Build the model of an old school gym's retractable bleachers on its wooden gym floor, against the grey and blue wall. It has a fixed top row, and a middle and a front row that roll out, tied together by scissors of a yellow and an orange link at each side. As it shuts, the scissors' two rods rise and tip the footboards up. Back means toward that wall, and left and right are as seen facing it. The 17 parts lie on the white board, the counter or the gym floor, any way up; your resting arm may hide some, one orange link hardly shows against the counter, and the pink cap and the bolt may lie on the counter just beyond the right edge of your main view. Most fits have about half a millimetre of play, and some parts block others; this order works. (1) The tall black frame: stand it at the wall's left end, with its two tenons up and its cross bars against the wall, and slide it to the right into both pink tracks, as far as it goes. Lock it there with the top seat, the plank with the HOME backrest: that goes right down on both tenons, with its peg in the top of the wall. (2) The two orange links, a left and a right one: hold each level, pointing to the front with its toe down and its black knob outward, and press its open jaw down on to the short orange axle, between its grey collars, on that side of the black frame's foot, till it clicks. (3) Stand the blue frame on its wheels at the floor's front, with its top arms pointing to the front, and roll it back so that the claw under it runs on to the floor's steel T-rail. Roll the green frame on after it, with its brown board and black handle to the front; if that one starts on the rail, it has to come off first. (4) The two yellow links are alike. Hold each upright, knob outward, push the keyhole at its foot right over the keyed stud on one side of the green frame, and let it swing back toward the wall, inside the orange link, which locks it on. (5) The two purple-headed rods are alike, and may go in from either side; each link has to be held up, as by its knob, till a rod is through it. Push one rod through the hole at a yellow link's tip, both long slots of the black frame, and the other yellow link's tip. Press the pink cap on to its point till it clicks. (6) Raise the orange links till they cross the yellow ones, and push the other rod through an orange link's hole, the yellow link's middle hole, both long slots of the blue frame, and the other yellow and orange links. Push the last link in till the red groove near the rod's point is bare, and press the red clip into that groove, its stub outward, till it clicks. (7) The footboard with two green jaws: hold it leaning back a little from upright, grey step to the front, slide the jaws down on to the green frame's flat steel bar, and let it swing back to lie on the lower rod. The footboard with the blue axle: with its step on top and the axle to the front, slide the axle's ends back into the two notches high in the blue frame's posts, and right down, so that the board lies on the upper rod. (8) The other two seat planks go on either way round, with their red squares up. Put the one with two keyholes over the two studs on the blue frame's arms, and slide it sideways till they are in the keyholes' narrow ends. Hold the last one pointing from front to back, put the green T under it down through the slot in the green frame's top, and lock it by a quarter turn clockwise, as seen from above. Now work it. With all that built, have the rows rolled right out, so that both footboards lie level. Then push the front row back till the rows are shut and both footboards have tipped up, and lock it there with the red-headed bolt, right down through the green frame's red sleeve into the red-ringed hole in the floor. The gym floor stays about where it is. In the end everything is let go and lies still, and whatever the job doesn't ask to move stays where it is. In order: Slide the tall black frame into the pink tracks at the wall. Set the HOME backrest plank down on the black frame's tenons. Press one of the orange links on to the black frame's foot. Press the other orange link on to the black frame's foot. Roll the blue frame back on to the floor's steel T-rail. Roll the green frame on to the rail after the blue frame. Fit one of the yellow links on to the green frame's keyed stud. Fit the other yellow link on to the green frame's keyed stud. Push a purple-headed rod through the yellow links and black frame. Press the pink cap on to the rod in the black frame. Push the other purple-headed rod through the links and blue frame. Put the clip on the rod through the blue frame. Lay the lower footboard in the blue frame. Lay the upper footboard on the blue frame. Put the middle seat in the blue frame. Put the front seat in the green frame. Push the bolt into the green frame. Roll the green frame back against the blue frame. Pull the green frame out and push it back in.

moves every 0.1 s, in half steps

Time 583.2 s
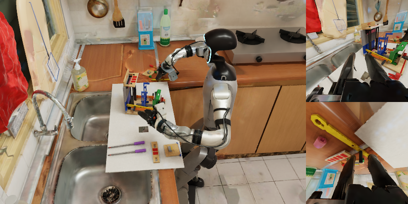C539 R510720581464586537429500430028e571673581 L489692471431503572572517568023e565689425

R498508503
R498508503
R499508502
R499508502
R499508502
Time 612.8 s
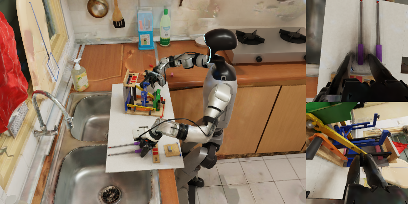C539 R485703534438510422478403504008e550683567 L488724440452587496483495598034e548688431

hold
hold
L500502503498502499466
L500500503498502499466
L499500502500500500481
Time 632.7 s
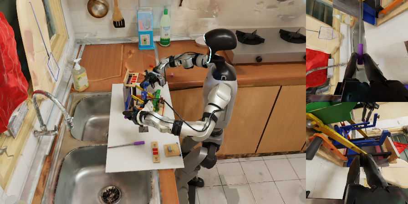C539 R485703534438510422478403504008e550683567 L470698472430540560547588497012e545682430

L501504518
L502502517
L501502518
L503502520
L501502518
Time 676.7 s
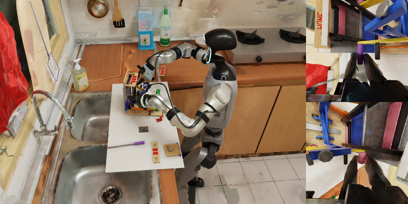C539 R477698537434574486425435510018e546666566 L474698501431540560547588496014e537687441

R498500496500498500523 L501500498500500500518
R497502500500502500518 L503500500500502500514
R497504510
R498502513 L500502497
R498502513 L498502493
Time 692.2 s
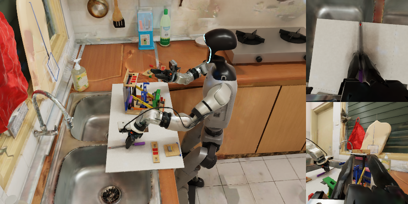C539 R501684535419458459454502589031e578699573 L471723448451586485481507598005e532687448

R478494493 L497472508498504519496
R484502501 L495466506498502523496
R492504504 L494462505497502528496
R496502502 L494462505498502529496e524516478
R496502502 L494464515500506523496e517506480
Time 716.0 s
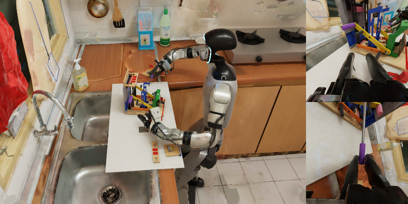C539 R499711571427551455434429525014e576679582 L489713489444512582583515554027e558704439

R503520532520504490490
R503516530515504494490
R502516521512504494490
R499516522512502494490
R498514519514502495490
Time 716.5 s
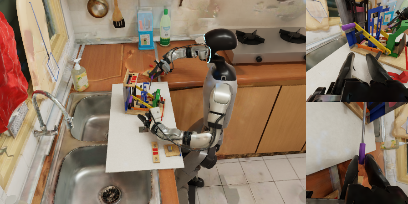C539 R499715574430560460431430516014e574679581 L489713489444512582583515554027e558704439

R499516522514502495490
R500514520512504494490
R497510520511504496490
R500510517509504494490
R500510517508504496490
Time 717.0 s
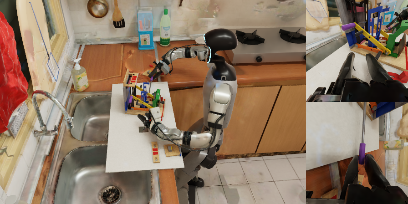C539 R499717576433565464428431510014e573679581 L489713489444512582583515554027e558704439

R500508517507504498490
R499504512504504498490
R500500507
R499498504
R500498503
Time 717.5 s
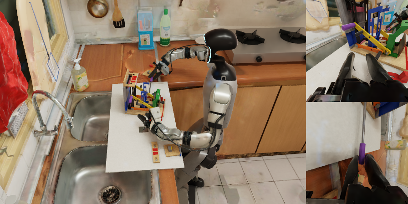C539 R498718575433566466428431508014e573679581 L489713489444512582583515554027e558704439

R500498507
R501498508
R501498508
R501498508
R501500508
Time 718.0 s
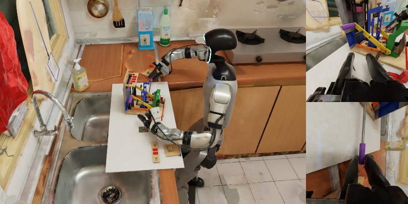C539 R498718574433566466428431508014e573679581 L489713489444512582583515554027e558704439

R501500508
R501500508
R500498507
R501498508
R501498508
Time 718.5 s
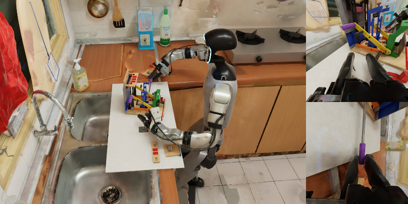C539 R498718573433566466428431508014e573679581 L489713489444512582583515554027e558704439

R502498511
R502500511
R502500514
R502500514
R500498510
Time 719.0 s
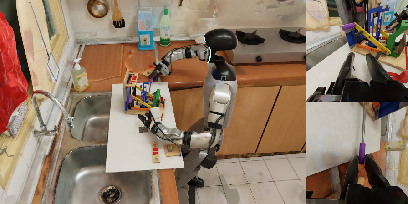C539 R498718573433566466428432508014e573678581 L489713489444512582583515554027e558704439

R500498507
R499498504
hold
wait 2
R498500499
hold
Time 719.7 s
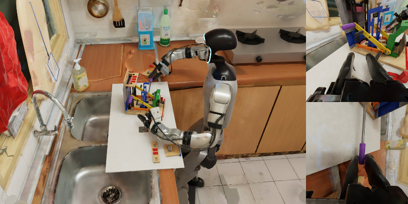C539 R498718574433566467428432509014e574678581 L489713489444512582583515554027e558704439

R498502496
R498502493
R498504493
R498504489
R498504489
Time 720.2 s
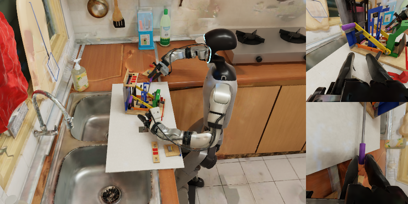C539 R498718574432566468428431510014e574678581 L489713489444512582583515554027e558704439

R500504487
R500504487
R500504487
R501504488
R502504491
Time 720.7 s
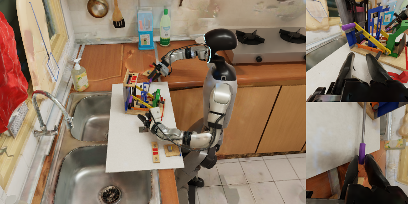C539 R497718573432566468428431511014e574678581 L489713489444512582583515554027e558704439

R500504493
R501502496
R501504496
R501502496
hold
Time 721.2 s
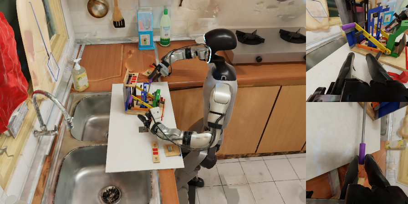C539 R498718572433566468428431510014e574678581 L489713489444512582583515554027e558704439

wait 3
R500500497
R501500496
R499502494
R501502496
R501502498
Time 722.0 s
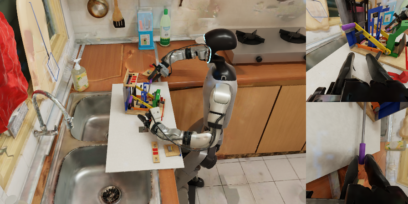C539 R497718571433566467428431509014e574678581 L489713489444512582583515554027e558704439

R501502496
R501502498
R501502498
R501502496
hold
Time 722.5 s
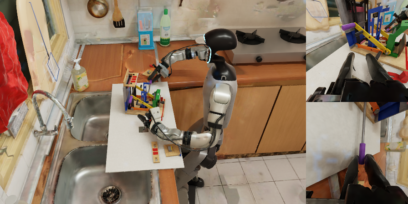C539 R497718570433566467428431509014e574678581 L489713489444512582583515554027e558704439

R501500498
R501502498
R501502498
hold
R502500501
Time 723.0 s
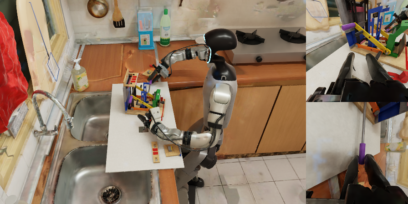C539 R497718569433566467428431509014e574678581 L489713489444512582583515554027e558704439

hold
R503496502
R500494503
R500494500
R500492500
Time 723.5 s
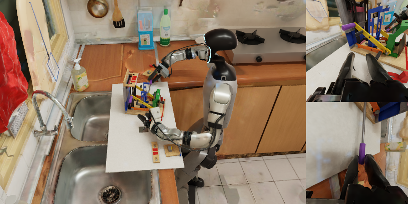C539 R497718569433567468428431509014e574678581 L489713489444512582583515554027e558704439

R500490500
R499490502
R497490500
R496488499
R496488499
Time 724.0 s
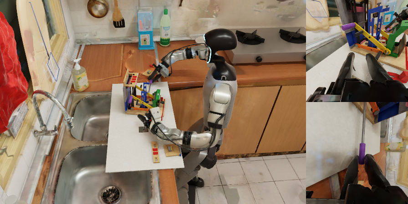C539 R498717569433567468427432509014e574678581 L489713489444512582583515554027e558704439

R497488500
R497486500
R496486499
R496486499
R497488500
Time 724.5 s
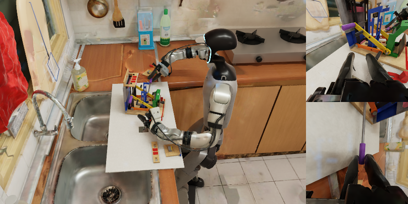C539 R497716569433567468427432509014e574677581 L489713489444512582583515554027e558704439

R497488500
R496488499
R496486499
R496486499
R496488499
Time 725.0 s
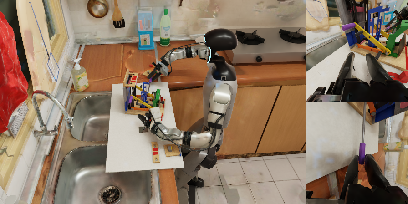C539 R497715569433567468427432509014e574677582 L489713489444512582583515554027e558704439

R496488499
R497488500
R497488500
R496486499
R496486499
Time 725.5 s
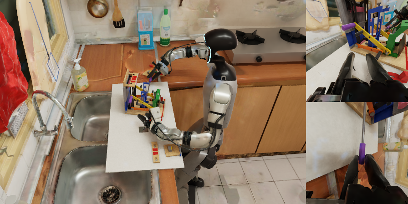C539 R497714569433567468427432509014e574676582 L489713489444512582583515554027e558704439

R494486501
R496486499
R494488501
R496490502
R494488501
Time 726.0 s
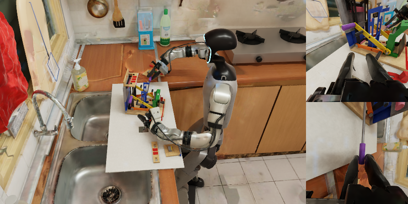C539 R496713569433567467427432509014e574676582 L489713489444512582583515554027e558704439

R494488501
R494488501
R494488501
R494488501
R494488501
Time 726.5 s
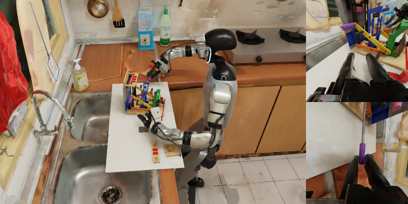C539 R496712569433567467427432508014e573676582 L489713489444512582583515554027e558704439

R494490501
R494490501
R493488500
R493488500
R493488500
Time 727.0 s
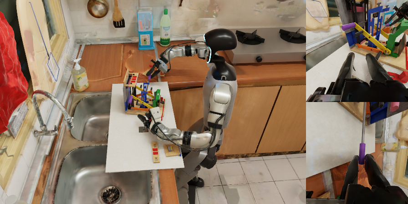C539 R495710569433567468427432508014e573676581 L489713489444512582583515554027e558704439

R493490500
R494490498
R496492499
R496492499
R496492499
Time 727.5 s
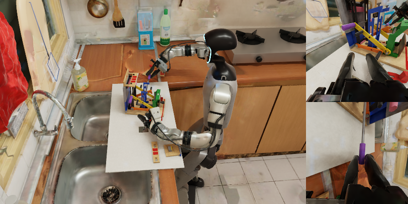C539 R495710569433567467427432509014e573675581 L489713489444512582583515554027e558704439

R496492499
R497496500
hold
hold
hold
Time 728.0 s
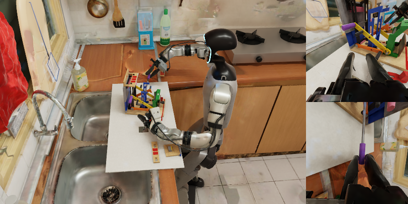C539 R495709570433566467428432509014e572675581 L489713489444512582583515554027e558704439

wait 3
R500500497
R498498496
R499498494
R498500493
R499500492
R499500494
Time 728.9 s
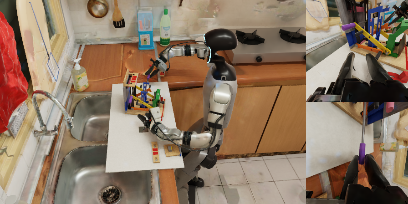C539 R494709569433566467428432510014e572676581 L489713489444512582583515554027e558704439

R499502494
R499502494
R499500494
R499500494
R499500494
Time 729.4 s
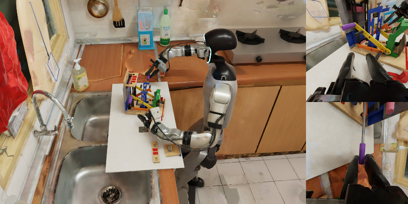C539 R494709568433567467428432510014e572676581 L489713489444512582583515554027e558704439

R499500494
R499500494
R498500493
R499500494
R499500494
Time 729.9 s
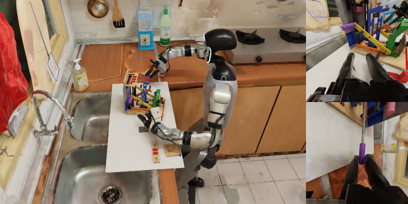C539 R494709567433567467427432510014e572676581 L489713489444512582583515554027e558704439

R499500494
R499500494
R499502494
R499500494
R499502494
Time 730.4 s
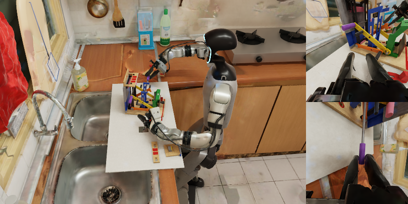C539 R494709565433566467428432510014e572676581 L489713489444512582583515554027e558704439

R499502494
R499502494
R499500492
R499500492
R497500490
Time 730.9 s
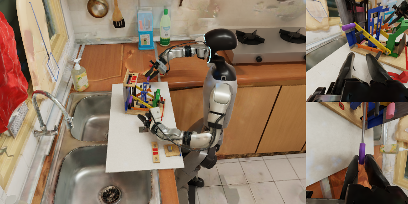C539 R494709564433567467427432510014e572676581 L489713489444512582583515554027e558704439

R498500493
R498500493
R499500494
R498500493
R499500492
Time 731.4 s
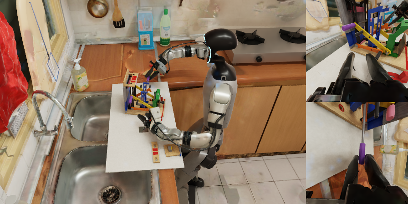C539 R494709563433567467427432510014e572676581 L489713489444512582583515554027e558704439

R499502492
R499500492
R499500494
R498502493
R498502493
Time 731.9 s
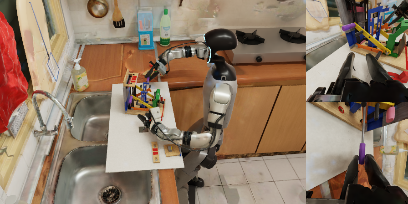C539 R493709562433566467427432510014e572676581 L489713489444512582583515554027e558704439

R499500492
R499500494
R499500494
R498500493
R499500492
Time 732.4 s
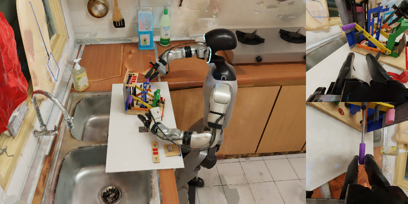C539 R493709561433567467427432510014e571676581 L489713489444512582583515554027e558704439

R499500492
R498500493
R498502493
R498502493
R499500494
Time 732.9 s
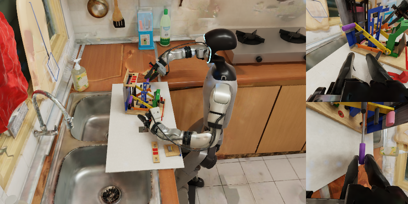C539 R493709559433566467427432511013e571676581 L489713489444512582583515554027e558704439

R500500493
R499500492
R499500492
R498500493
R498500493
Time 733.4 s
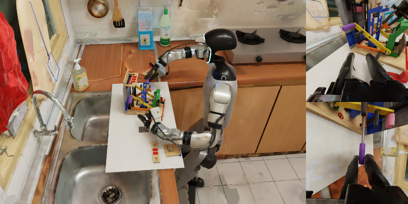C539 R493709558433566467427432511013e571676581 L489713489444512582583515554027e558704439

R498502493
R500500493
R500500493
R499500494
R499500494
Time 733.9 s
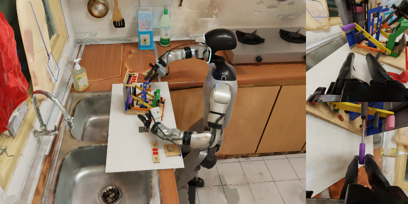C539 R493709557433566467427432511013e570676581 L489713489444512582583515554027e558704439

R498500493
R499502492
R499502492
R500500493
R499500492
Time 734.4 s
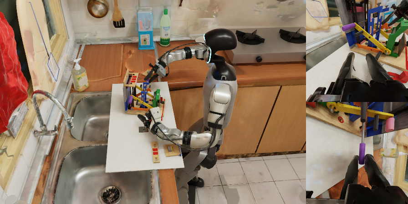C539 R493709556433566467427432511013e570676581 L489713489444512582583515554027e558704439

R499500492
R498502493
R499502494
R499500494
R499500494
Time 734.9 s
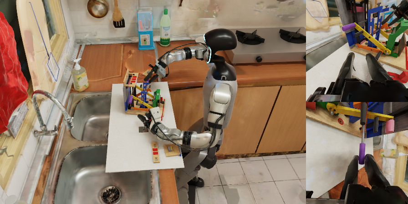C539 R492709555433566467427432511013e570677581 L489713489444512582583515554027e558704439

R499500492
R499500492
R499500492
R499500492
R499500492
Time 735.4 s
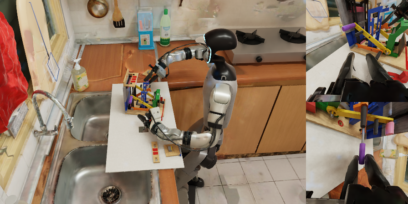C539 R492709553433567467427432511013e569677580 L489713489444512582583515554027e558704439

R499502492
R499502494
R498500496
hold
hold
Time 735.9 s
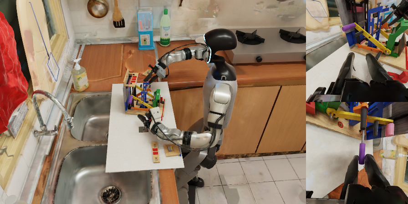C539 R492709552433566467427432511013e569677580 L489713489444512582583515554027e558704439

hold
hold
hold
hold
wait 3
L506494502490508507495
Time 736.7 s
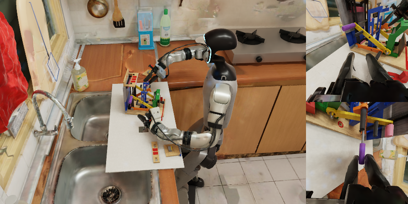C539 R492709552433566467428431510014e569677580 L489713489444512582583515554026e558703438

L512488504478514516495
L520488510469520522500
L525492514466522522500
L526498512464522521500
L527500510464522521500
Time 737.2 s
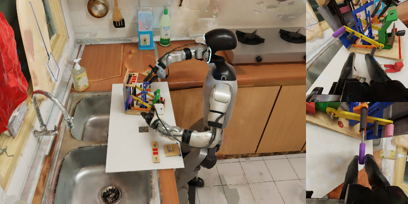C539 R492709552433566467428431510014e569677580 L492712489453523585585536538022e557699435

L526504509464522521500
L525504506464522521500
L515504504478516513500
L514504501480514513500
L513504500479512512500
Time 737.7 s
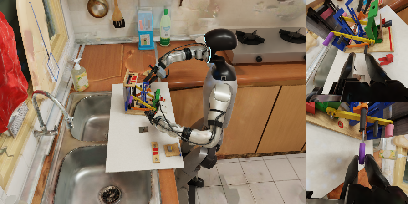C539 R492709552433566467428431510014e569677580 L497713490461537585583553515022e556695432

L514506498476512512500
L514506498476512512500
L514508495475514514500
L512506494475512514500
L505502496486508509500
